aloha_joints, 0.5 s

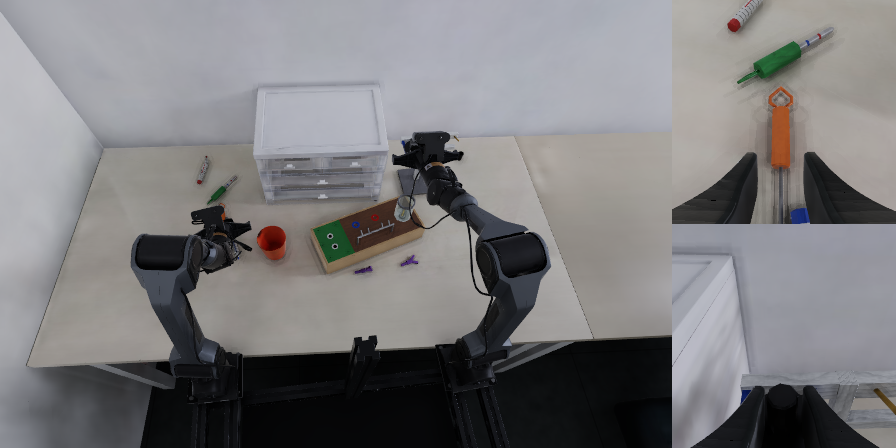R joints 3 101 -61 22 -17 -17, 513 -225 227, 95 6 -32, 6 -100 -2, 20. L joints -8 109 -31 -24 -37 9, 396 318 52, 78 18 -60, 22 -97 0, 25. Camera -159 30 990, 50 -3 -87, -5 -100 1
[-0.144, 1.897, -0.547, -0.411, -0.642, 0.162, 0.26, 0.059, 1.764, -1.066, 0.379, -0.305, -0.292, 0.20]

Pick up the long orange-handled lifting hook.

[-0.132, 1.961, -0.582, -0.381, -0.670, 0.132, 0.24, 0.059, 1.764, -1.066, 0.372, -0.313, -0.285, 0.27]
